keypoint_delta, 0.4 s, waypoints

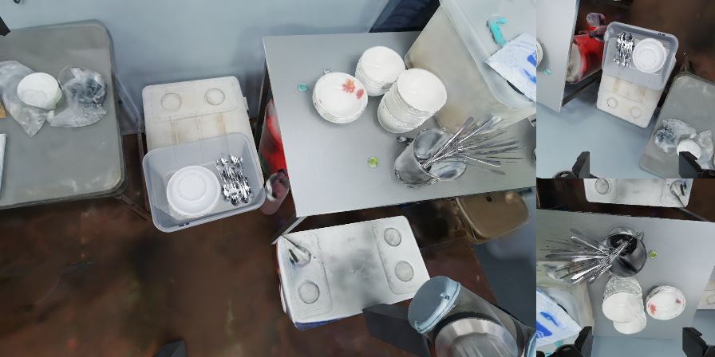R 500 273 231, -11 87 47, -97 -1 -22, 88. L -264 236 204, 8 87 49, -83 33 -45, 88. Camera 701, 11 93 34, 99 -11 0

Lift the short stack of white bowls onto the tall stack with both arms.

L639520644574516470516475512
